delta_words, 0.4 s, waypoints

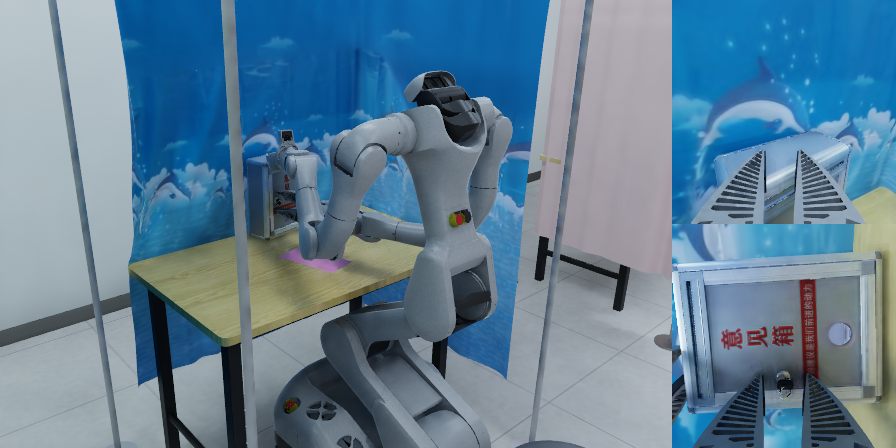R -196 660 2036, -77 0 64, -3 100 -4, 53. L -205 508 2076, -28 16 95, 96 0 29, 40. Camera 801, 0 34 94, 100 0 0

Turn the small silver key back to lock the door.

R away 1 tipaway 0 close 5 L right 2 down 24 near 2 tipnear 2 tipright 1 open 1
